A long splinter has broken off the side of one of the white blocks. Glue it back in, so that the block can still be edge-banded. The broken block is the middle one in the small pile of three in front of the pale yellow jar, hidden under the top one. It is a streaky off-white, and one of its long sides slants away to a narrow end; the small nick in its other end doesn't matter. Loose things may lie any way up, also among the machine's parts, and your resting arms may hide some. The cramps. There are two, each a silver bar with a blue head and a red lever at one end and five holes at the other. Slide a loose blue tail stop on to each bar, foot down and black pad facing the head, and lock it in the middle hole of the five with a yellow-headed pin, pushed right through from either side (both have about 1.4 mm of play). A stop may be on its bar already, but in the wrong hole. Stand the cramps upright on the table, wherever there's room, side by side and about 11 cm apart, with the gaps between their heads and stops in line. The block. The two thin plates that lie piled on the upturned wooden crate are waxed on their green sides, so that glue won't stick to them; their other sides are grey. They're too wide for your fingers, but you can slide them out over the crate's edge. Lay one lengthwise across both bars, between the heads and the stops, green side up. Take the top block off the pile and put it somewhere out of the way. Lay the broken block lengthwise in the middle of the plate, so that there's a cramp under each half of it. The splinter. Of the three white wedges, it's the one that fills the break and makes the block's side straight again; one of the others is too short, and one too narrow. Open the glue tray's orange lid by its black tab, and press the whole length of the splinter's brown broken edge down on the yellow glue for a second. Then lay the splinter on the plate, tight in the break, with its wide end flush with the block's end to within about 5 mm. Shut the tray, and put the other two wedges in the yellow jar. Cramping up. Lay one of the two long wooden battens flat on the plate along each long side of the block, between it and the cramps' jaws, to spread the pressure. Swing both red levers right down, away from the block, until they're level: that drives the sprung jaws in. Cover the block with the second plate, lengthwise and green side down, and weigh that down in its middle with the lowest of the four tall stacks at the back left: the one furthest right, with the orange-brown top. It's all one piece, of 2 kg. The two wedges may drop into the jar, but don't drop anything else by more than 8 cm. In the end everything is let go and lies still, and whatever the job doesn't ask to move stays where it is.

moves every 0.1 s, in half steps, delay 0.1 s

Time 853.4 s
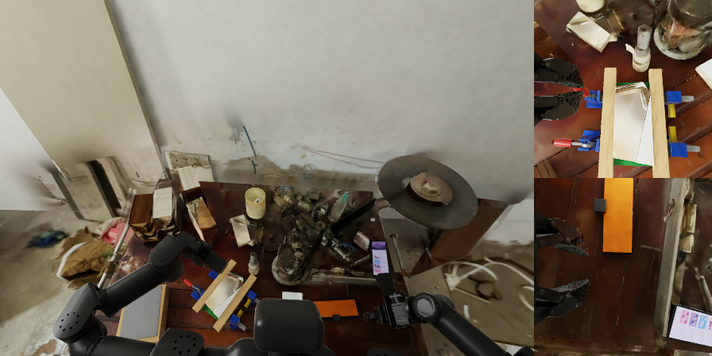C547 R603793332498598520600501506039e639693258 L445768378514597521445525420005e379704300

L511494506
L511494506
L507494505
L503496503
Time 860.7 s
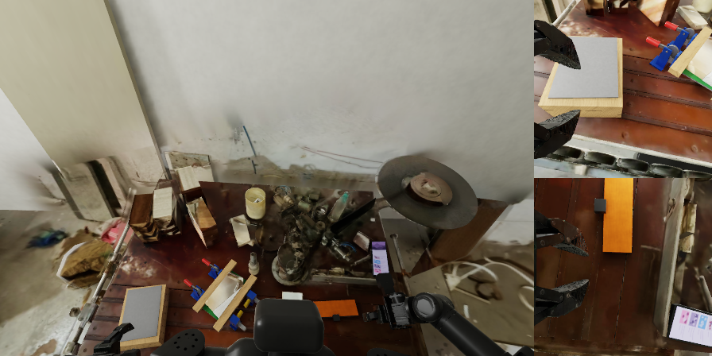C547 R603793332498598520600501506039e639693258 L380783313507584554512553416064e403664231

L503546493517488513500e480504518
L505534491517492513500e483504517
L508522490515496512500e484504515
L508514490512496509500e487504512
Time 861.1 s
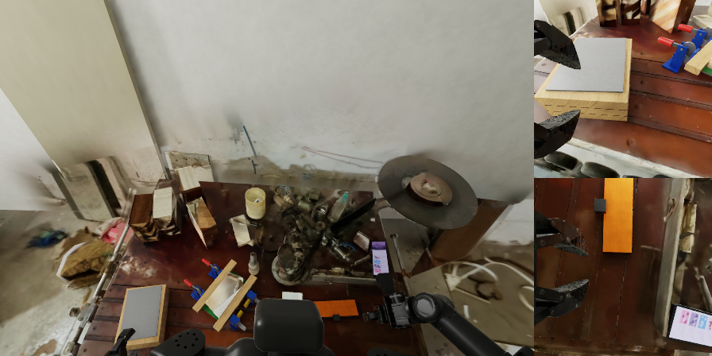C547 R603793332498598520600501506039e639693258 L379790313494575566512566426064e400665234

L509508493510498508500e490502509
L508506495505500504500e493502506
L507506494e496500505
hold
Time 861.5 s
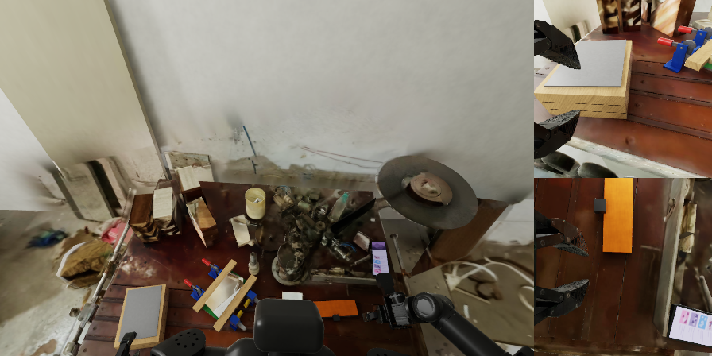C547 R603793332498598520600501506039e639693258 L380791312489571570510571430064e398665235

hold
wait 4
L498508499
L500514500
L501516503
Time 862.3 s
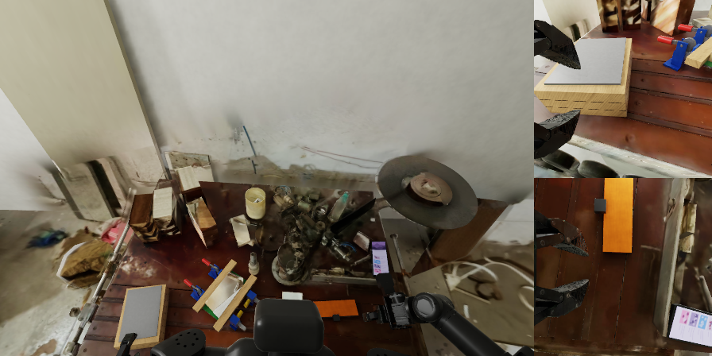C547 R603793332498598520600501506039e639693258 L380792312490571570510570430064e398665236

L501508503
L499506502
L499508502
L500510504
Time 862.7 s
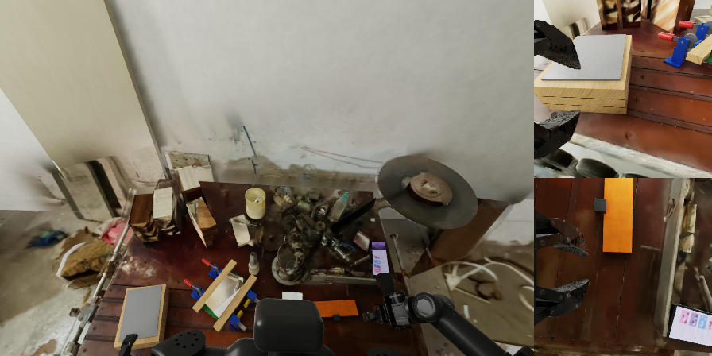C547 R603793332498598520600501506039e639693258 L380794312490571570510570430064e396667236

L500510504
L501510503
L499506502
hold
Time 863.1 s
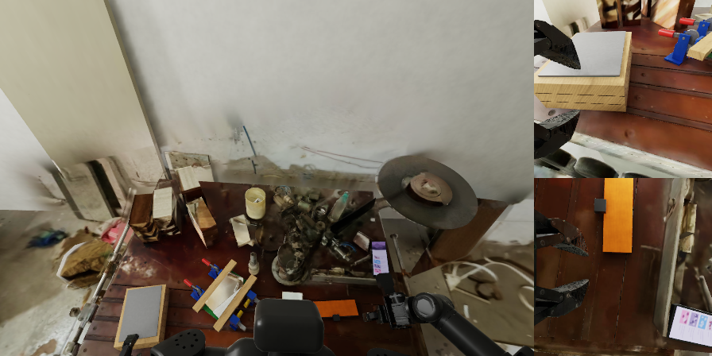C547 R603793332498598520600501506039e639693258 L380796312490571570510570430064e395669237

hold
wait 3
L502504501
L502508501
L500510500
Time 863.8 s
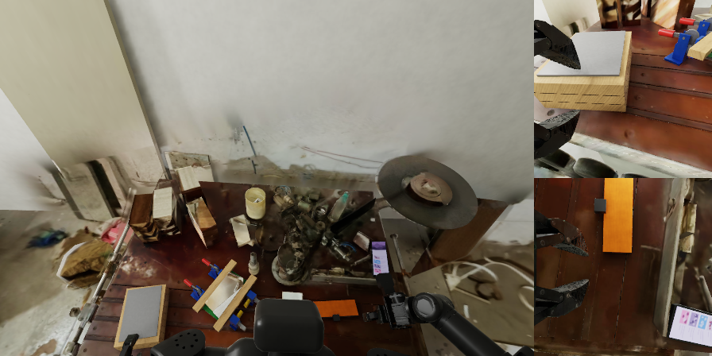C547 R603793332498598520600501506039e639693258 L380797312490571570510571430064e394670237

L498510499
L500500500
L500500500
L500498500
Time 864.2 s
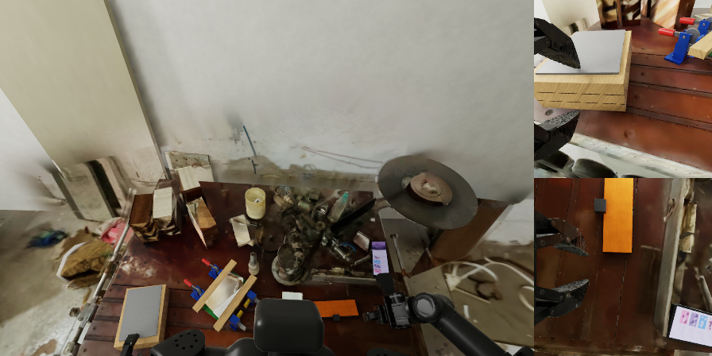C547 R603793332498598520600501506039e639693258 L380798313490570570510571430067e394671237

hold
L501504498
L501512498
L501510498
L501508496
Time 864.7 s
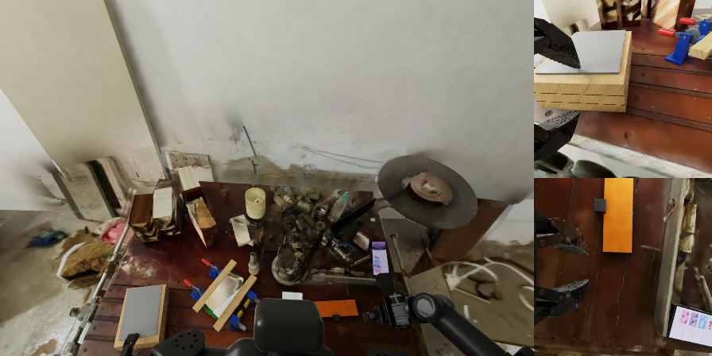C547 R603793332498598520600501506039e639693258 L380798313489570571510572431067e394671237

L503508480
L506508468
L506508455
L504508450
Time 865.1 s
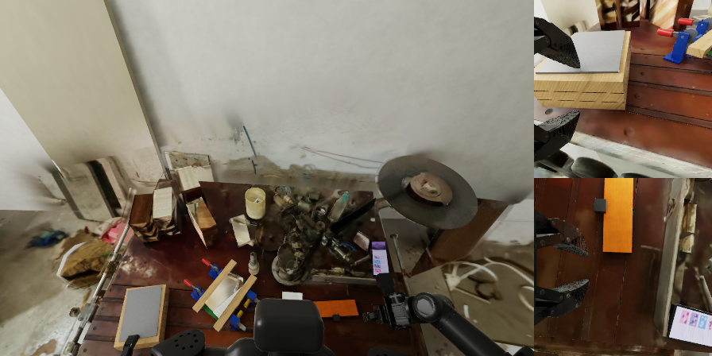C547 R603793332498598520600501506039e639693258 L380798311490569572509572432067e394671237

L502508449
L502508449
L500508461
L500508466
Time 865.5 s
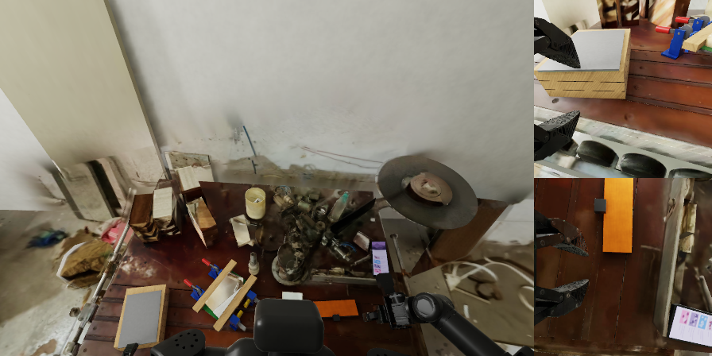C547 R603793332498598520600501506039e639693258 L381798305490569572510572432067e395669236

L501508464
L501508464
L499508470
L498508478
